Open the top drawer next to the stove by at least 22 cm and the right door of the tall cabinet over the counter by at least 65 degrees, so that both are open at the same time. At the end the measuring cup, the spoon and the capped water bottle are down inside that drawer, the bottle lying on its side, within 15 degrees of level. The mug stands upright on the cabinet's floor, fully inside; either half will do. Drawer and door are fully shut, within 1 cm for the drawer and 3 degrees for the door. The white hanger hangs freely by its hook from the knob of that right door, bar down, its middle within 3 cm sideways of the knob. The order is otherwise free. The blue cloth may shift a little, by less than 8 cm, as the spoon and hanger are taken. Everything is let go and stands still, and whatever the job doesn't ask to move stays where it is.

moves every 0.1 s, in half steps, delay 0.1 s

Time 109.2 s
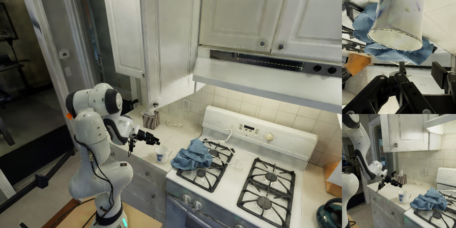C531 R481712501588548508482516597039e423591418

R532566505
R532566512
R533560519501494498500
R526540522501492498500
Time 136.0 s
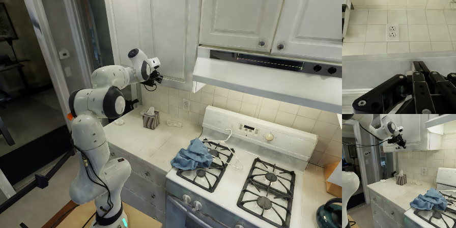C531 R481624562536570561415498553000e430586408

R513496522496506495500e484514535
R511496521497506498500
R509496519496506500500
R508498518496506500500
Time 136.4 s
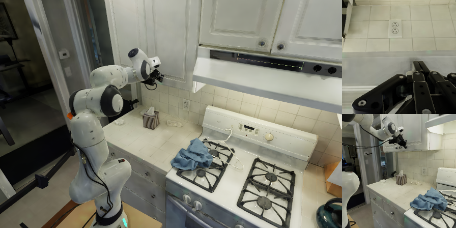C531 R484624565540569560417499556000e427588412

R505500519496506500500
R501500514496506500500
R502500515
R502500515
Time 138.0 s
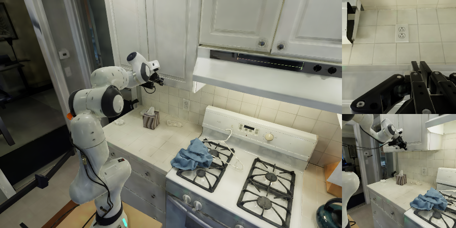C531 R484630561543570557420501560006e428587409

R518588462503500518506
R511568474504500514500
R514568480502500515508
R519570483502500515508
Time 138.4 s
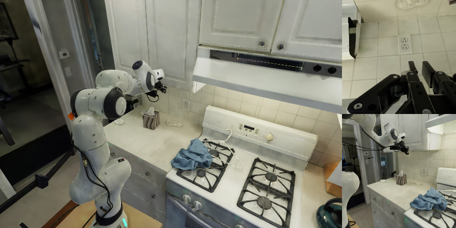C531 R489642556539572558420494560013e432586406

R531580483502500515506
R526566487501500510500
R527570490501500510507
R523572493501500510508
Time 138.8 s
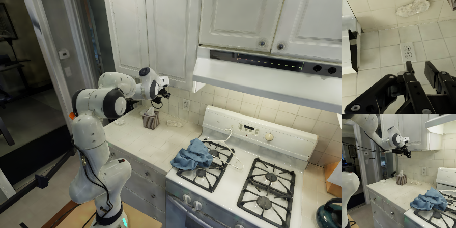C531 R494652553534573559422487561021e432586408

R530582492503500511507
R522566494500498507500
R527568490499498509507
R528568491500500512507
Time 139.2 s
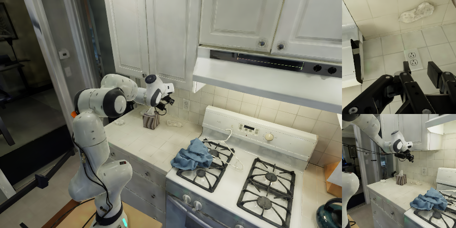C531 R500662551531574560423483561029e431588413

R535574488502500515506
R527558490503500511500
R530558488503498511506
R530560488504498514506
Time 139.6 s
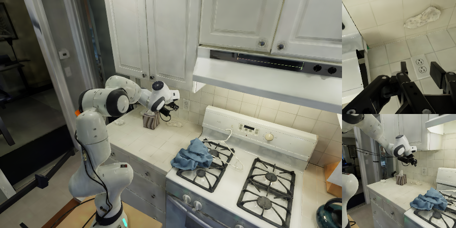C531 R507672549528575560425477563035e433590417

R537566485504498516506
R529548490502498513500
R536544491502498515500
R536544494503498518500
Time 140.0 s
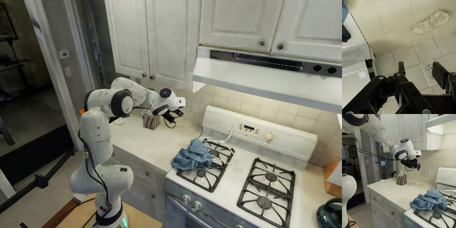C531 R515681544524576561428472563041e437592420

R543550490506498522500
R533538496503496518500
R536536494505496519507
R538534495506496522507
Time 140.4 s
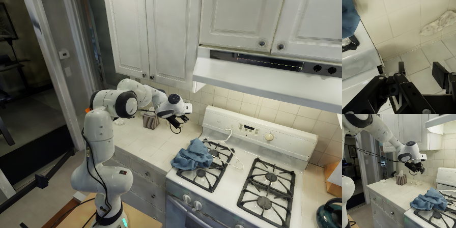C531 R523688539520576561432466564042e441594422

R547538488506498525506
R535528495506496522500e544516508
R540526491506498522500e548518505
R543524490509498524500
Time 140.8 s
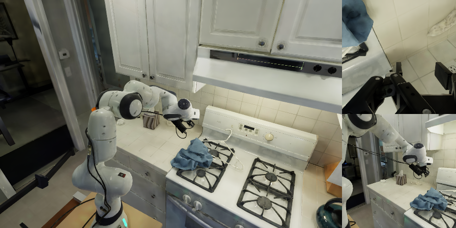C531 R532694534514577562436459565048e447596423

R551526484510498527500
R540518491507496523500
R544516489507498523500
R546514490509498524500
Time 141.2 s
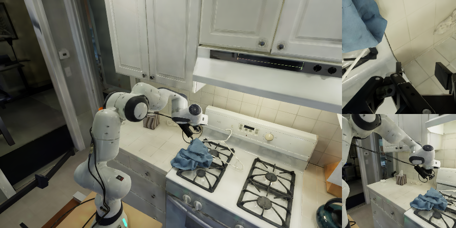C531 R541698528507576564442451565048e453598424

R554516483510498527500
R541512489507498523500
R549512485507498523500
R551512484506498525500
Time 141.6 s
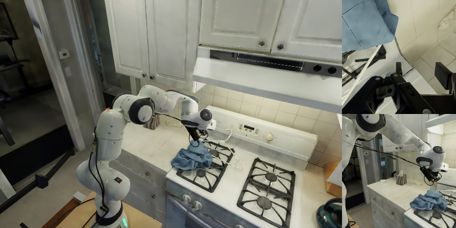C531 R550700523501575567448443564048e460601424

R559514479507500527500
R546512485506500525500
R550514483506500525500
R552514482507502527500
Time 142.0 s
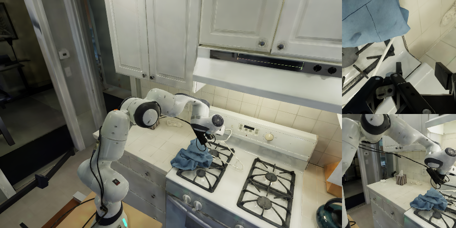C531 R560702517495572569454437562048e467605424

R562516478507502532500
R549512485504502528500
R554514483504502528500
R557514483505502531500
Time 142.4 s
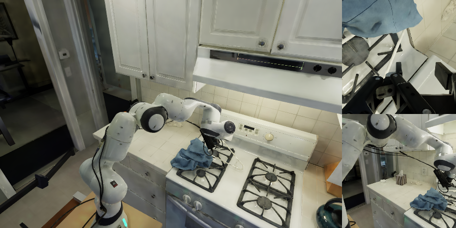C531 R569705511489569571461431561048e475611424

R564516478506504534500
R551514484504502528500
R553516480504502528500
R555516481505502531500
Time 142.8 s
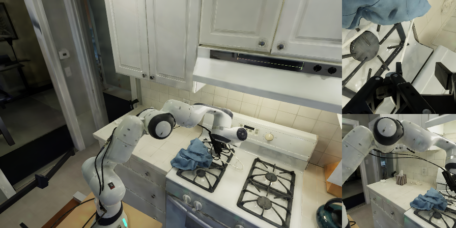C531 R579707505483566573469426560048e484619422

R563514479506504534500
R548512486504502528500
R540522503504502533500
R530532520505502538500
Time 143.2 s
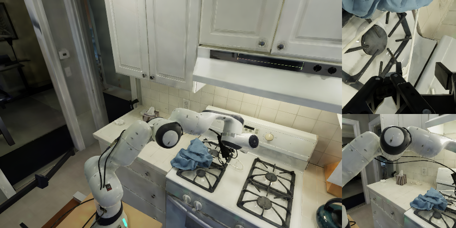C531 R588709499479562575478422558048e492630419

R518526529504502533500
R504528537504500528500
R490522541502500524500
R482514543503500523500
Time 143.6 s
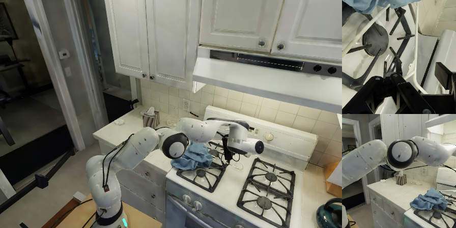C531 R591714501474558577487418556048e499642417

R481508535502500520500
R483504529502500520500
R484502523500500519500
R483500520500500519500
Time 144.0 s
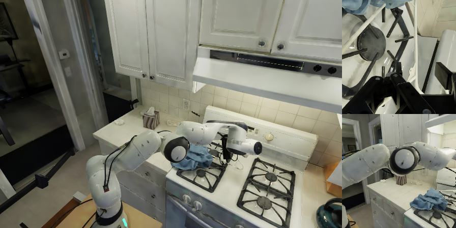C531 R590717506471556578491417556048e500647418

R483502520501500517500
R482502519501500517500
R483502518501500517500
R485498514501500517500
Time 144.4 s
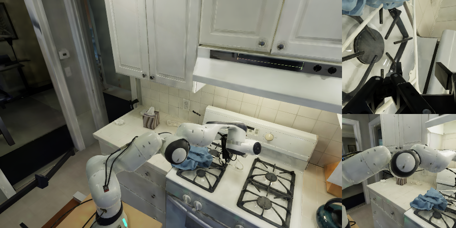C531 R589718509470555578493417555048e500650418

R485494510501500514500
R487492506501500514500
R486490504499500513500
R486490504499500513500
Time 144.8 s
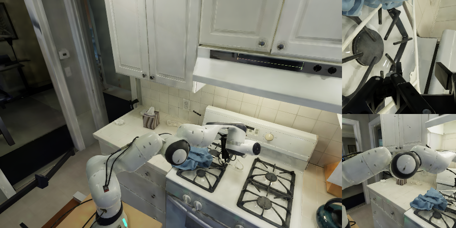C531 R589719510470554579494417555048e500651418

R486492504499500513500
R486492504500500512500
R486492504500500512500
R486492504500500512500
R486492504500500512500
R486492504500500512500
R487492502500498512500
R491494499499498509500
R496498500
